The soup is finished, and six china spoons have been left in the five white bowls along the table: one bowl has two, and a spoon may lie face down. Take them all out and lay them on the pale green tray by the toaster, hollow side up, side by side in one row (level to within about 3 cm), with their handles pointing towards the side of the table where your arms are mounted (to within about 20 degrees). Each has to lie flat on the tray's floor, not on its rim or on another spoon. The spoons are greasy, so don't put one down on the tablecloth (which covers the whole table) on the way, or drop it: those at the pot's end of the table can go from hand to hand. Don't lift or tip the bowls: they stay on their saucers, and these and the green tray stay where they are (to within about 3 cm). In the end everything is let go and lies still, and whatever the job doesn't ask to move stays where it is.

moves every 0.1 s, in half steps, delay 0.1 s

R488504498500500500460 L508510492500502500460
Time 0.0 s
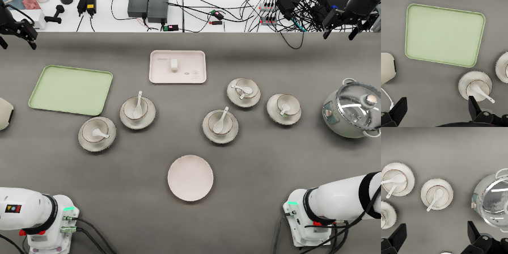C567 R637657404500599489600500497089e635596292 L363662387496600491600505505089e371595274

R474506497500500500460 L515518487500504500460
R436516492500508504460 L537544467500524498460
R402524486500514506463 L556564450502546494464
R361534483499534516478 L575584429502582492481
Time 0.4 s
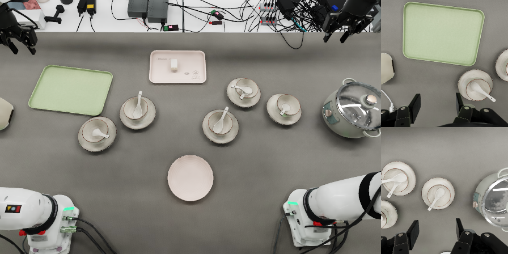C567 R633659403500599489600500496053e635596292 L365666386496599490600504499052e371594273

R337538476499550526488 L584594411504606488488
R327540471495568534500 L588598399505622486500
R329538465490578540500 L588600395507628486500
R333534462484584541500 L588600395507630486500
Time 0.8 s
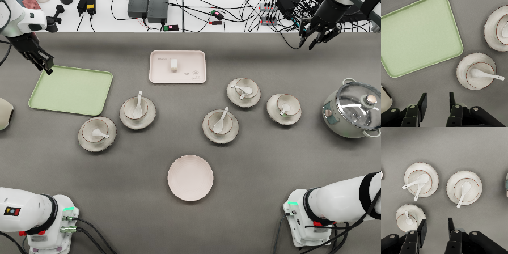C567 R610665402485598488595511472036e633596292 L377681377496600491586499449036e372594265

R334532458480586543500 L588600397507632486500
R334530456474586543500 L588598399507632486500
R334530456468586543500 L588598401506632488500
R334530456462582543500 L588598403506632488500
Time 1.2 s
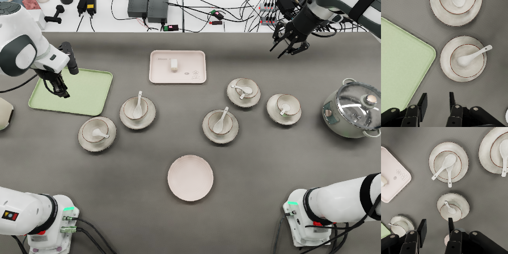C567 R584672399460591488571523434036e632596290 L390698364497600494535496406036e370594256

R336530458456580542500 L586598405506632488500
R335530460452576542500 L580598411506610490500
R337530462448574542500 L573596417506590492500
R337530466442570542500 L559586432506556494500
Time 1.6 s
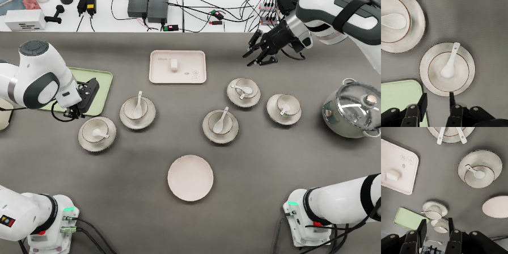C567 R558678394436577490535517408036e630596289 L404714351498600497473497404036e368594253

R337534472438566544500 L544576448504532496500
R335538478432562543500 L525556469504514496500
R335542484428558543500 L513542486502508498500
R334544486424552543500 L506526498
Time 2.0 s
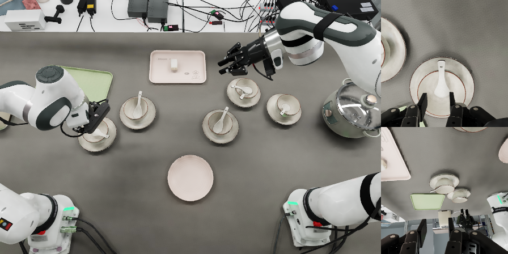C567 R533683388418557493502491400036e626597291 L410725343499600499456499410036e367594254

R332544487422546543500 L506514502
R332542489420540545500 L506506502
R330540493420536545500 L506502502
R326536499418530547500 L506500502
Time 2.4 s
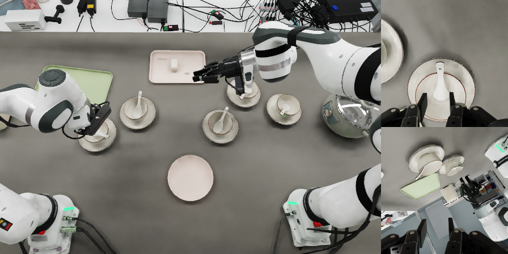C567 R508690383406534495488452413036e619601301 L410728343499600499456499410036e368594255

R324534501416526547500 L506500502
R320532503426518543500 L506500502
R320530505434514539500 L506500502
R326522509455508530500 L504500500
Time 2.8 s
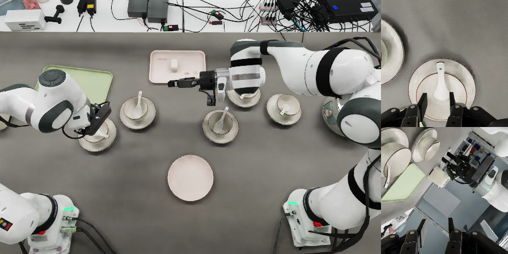C567 R484697379401512498492421440036e609611313 L410728343499600500455500411036e368594255

R333514512469506521500
R357502518481504513500
R377494523488506508500
R409488524492506504500
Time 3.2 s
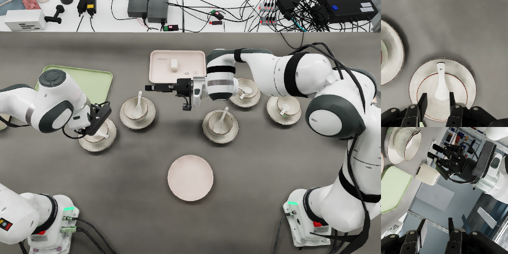C567 R462701377400502497500412452036e599623322 L410728343499600500455500411036e368594255

R435486524494506504500
R461488523494506502500
R477490519494506502500
R485492517496506502500
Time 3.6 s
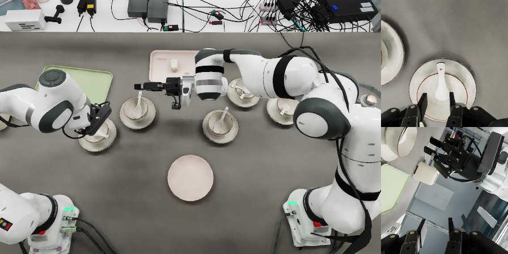C567 R453701378400501498500412452036e594629323 L410728343500600500454500411036e368594255

R489492514496506502500
R490492512496506502500
R490492512496506502500
R490492512496506502500
R490492512496504502500
R490492512496504502500
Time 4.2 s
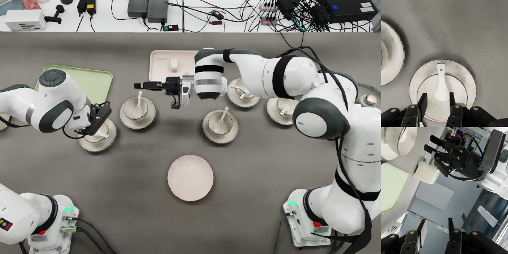C567 R453700379400501498500412453036e594629323 L411728343500600500455500411036e368594255

R490492510
R492494508
R492494506
R492496506
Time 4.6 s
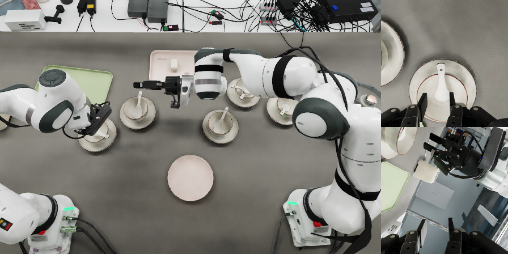C567 R452700380400501499500412453036e593629323 L411728343500600500455500411036e368594255

R494496506
R496496506
R496498506
R496496504
R496496504
R496496504
R496496506
R496496506
R498498504
R498498504
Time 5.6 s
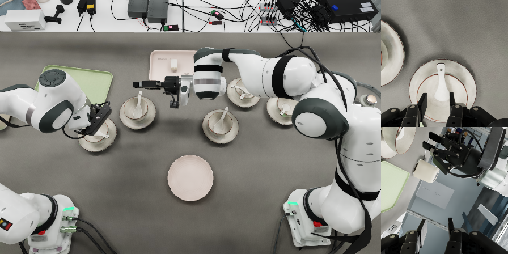C567 R452700380400501499500411454036e593629323 L411728343500600500455500411036e368594256

hold
R498498504
R498498504 L506508496
R498498504 L514516493
R498498504 L529534481
R498498504 L541552472
L543562470
L541568472
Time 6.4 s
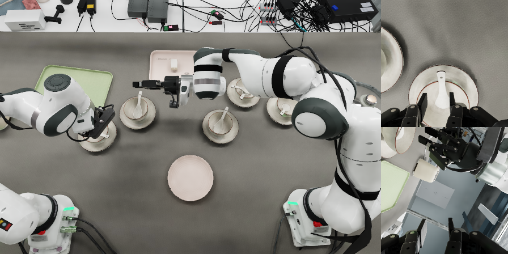C567 R451700380400500499500411454036e593630324 L414732341500600500453500412036e370593258

L529562479
L519554487
L508540492
L504526496
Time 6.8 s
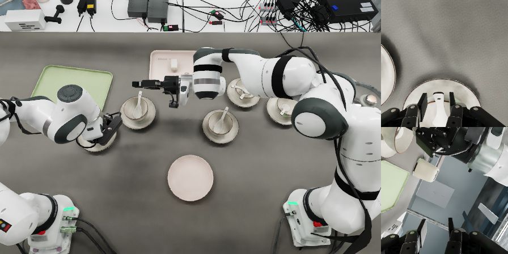C567 R451700380400500500500411454036e593630324 L418741339500600500452500412036e375594265

L504514496
L504504498
L504498498
L504498498
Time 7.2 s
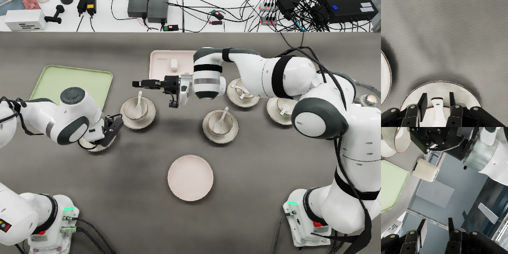C567 R451699380400500500500411454036e593630324 L418744339500600499453499412036e377594268

L504498498
L504498498
L504498498
L504498498
L504498498
L502498498
hold
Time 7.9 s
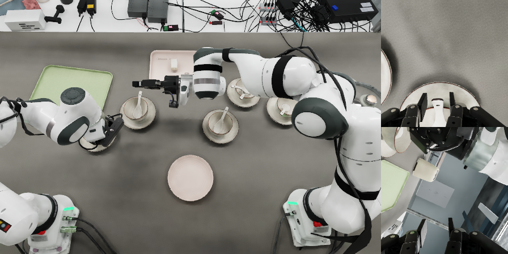C567 R451699380400500500500411454036e593630324 L419744338500600499454500411036e377594268

hold
hold
hold
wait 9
L500498500500500500464
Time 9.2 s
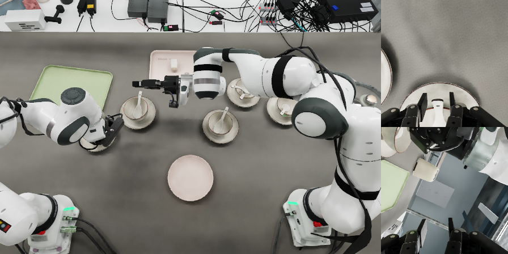C567 R451699380400500500500411454036e593630324 L419744338500600499455500411036e377594268

L498498500500500500464
L498498500500500500465
L498498500500500500481
L500498500500500500484
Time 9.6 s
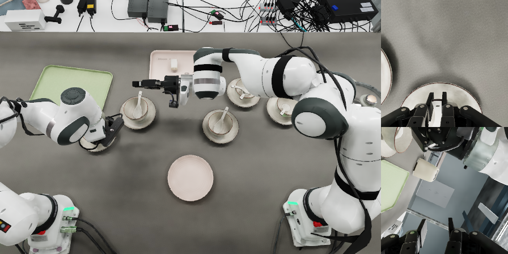C567 R451699380400500500500411454036e593630324 L419744338500600499455500411016e377594268

L500498500500500500484
L500498500500500500484
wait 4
L500484500
L500470500
L498432498
L498398498
L504370508500466500490
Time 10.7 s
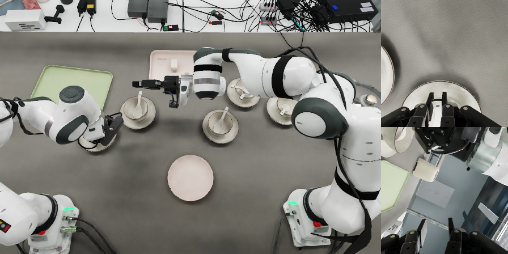C567 R451700380400500500500411454036e593630324 L419740338500600499455499411016e375594265

L507356516502432500490
L515370533502400500490
L518392545500384500490
L526420561498376498490
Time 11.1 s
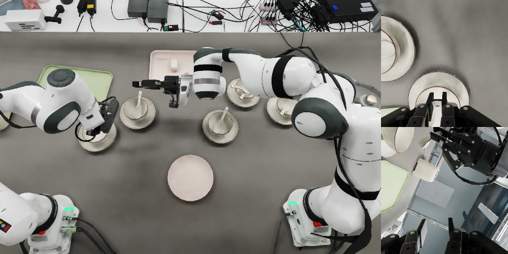C567 R451700380400500500500411454036e593630324 L420720341500600501487501401016e368594252

L533442573496372498490
L541462584494370498490
L548476592492370498490
L554486598490370496490
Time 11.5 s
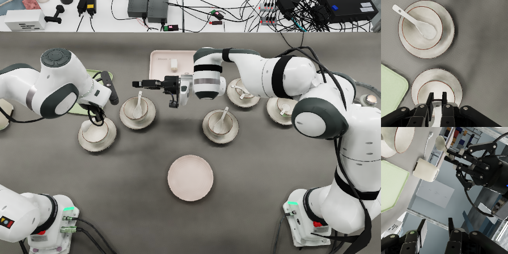C567 R451700380400500500500411454036e593630324 L422708350499600505551504414016e371594251

L556492602488370496490
L560492608488370494490
L562490612488370494490
L565486623490404494490
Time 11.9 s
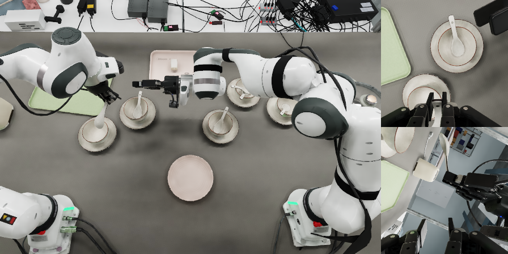C567 R451700380400500500500411454036e593630324 L428703364499600504594503465016e377594262

L567482631490438496490
L561484622490468498490
L554490614492486500490
L543500588492494500490
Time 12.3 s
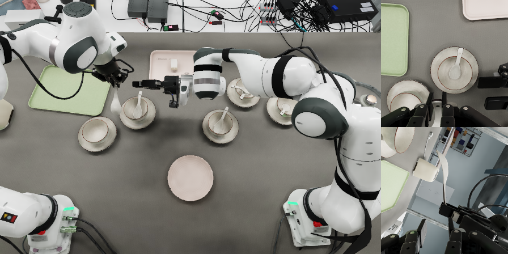C567 R451700380400500500500411454036e593630324 L436698379500600503600500498016e381595276

L531506567492498500490
L520512543494498502490
L513512527494500502490
L509514516
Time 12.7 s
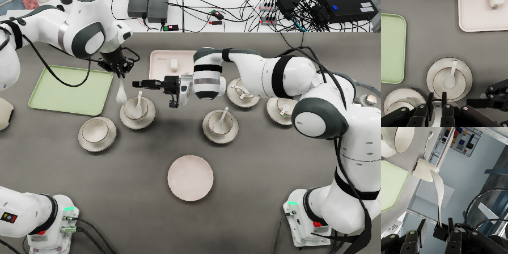C567 R451700380400500500500411454036e593630324 L439697388500600502600500500016e384598284

L508514510
L508514510
L508516510
L508516510
L508516510
L508516510
L508516510
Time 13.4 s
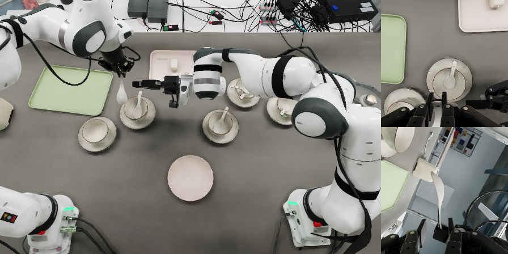C567 R451700380400500500500411454036e593630324 L440696388500600501600500500016e384598285

L506514512
L504512512
L502508508
L502502504
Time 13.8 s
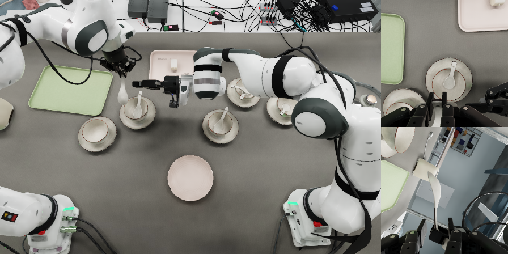C567 R451700380400500500500411454036e593630324 L440698389500600500600500500016e385599288

hold
hold
hold
hold
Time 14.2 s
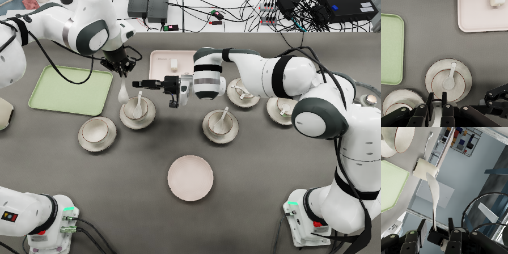C567 R451700380400500500500411454036e593630324 L441698390500600499600500500016e385599289

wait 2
R488502502
R476504505498500502500
R452506508496498502500
R428508511494496504500
R417512513492496504500
R415520515492496502500
R429524515492496500500
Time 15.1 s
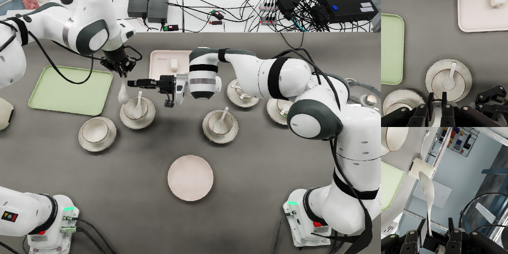C567 R445698380400498498503411455036e591633324 L441698389500600499600500500016e385599289

R443522516494498498500
R461518517
R471516515
R478514511
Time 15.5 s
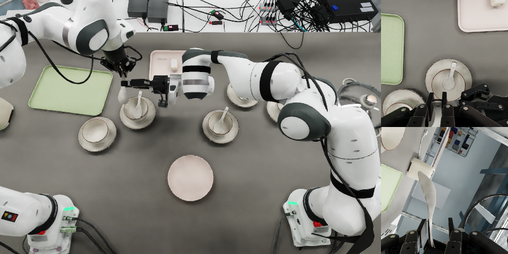C567 R440699380400497498504410456036e587638325 L441698389500600499600500500016e385599289

R480514509
R482514507496498496500
R482516507496498496500
R482516507494498496500
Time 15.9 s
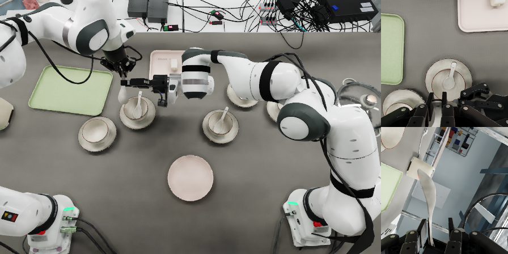C567 R440699381400497498504411455036e587638325 L441698389500600499600500500016e385599289

R482516507494498496500
R482516507494498496500
R482516507
R482516507
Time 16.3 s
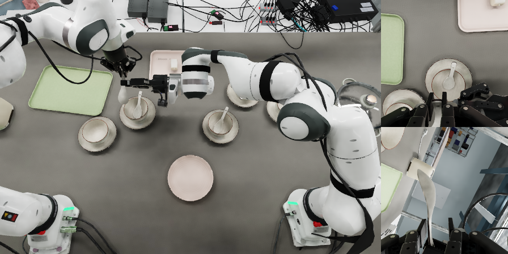C567 R440699381400497498504410456036e587639325 L441698389500600499600500500016e385599289

R482516507
R482516507
R482514507
R486508507
